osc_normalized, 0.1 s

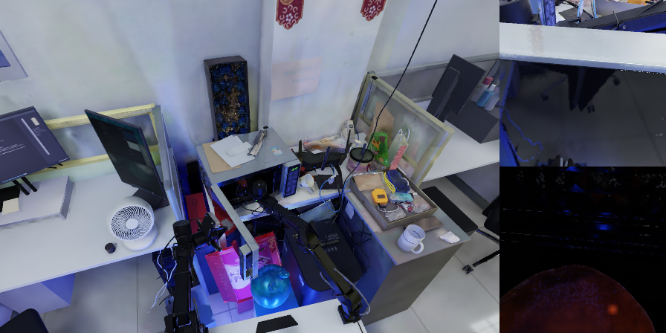R 687 10 110, 93 34 -16, 35 -94 0, 68. L 332 152 223, 41 -87 -27, -90 -44 2, 4. Camera -280 175 1167, 70 -15 -70, -20 -98 0

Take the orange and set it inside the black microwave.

[0.003, -0.001, -0.033, 0.000, 0.000, 0.000, 0.39, 0.000, 0.000, 0.000, 0.000, 0.000, 0.000, 0.96]
